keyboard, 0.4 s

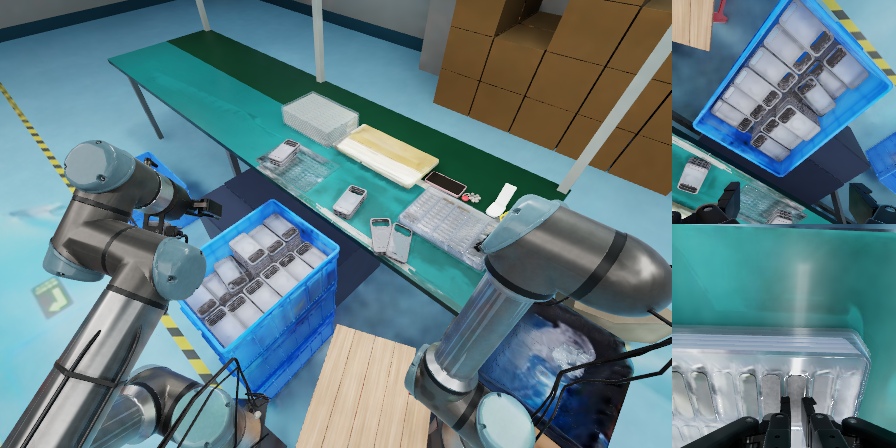R 492 907 672, -30 90 31, -67 4 -74, 13. L -328 544 499, 2 87 49, -100 0 4, 88. Camera 960, -1 76 65, 100 1 0

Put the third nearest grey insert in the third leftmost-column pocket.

R> a13 r14 w11 x13
